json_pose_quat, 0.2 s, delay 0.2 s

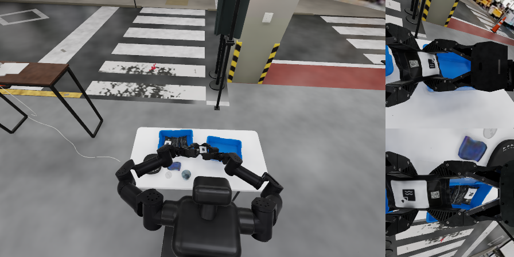R 543 11 169, 53 54 -65, 77 2 64, 59. L 526 48 189, 53 -59 -61, -77 -3 -64, 57. Camera -122 71 1285, 62 2 -79, 8 -100 3
{"right": {"position": [0.543, 0.011, 0.169], "rotation": [0.045, 0.563, 0.713, 0.415], "gripper": 0.059}, "left": {"position": [0.526, 0.048, 0.189], "rotation": [0.023, -0.564, 0.697, -0.442], "gripper": 0.057}}

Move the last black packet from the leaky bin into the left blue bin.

{"right": {"position": [0.542, 0.011, 0.169], "rotation": [0.044, 0.561, 0.714, 0.417], "gripper": 0.090}, "left": {"position": [0.527, 0.048, 0.188], "rotation": [0.024, -0.565, 0.697, -0.441], "gripper": 0.017}}
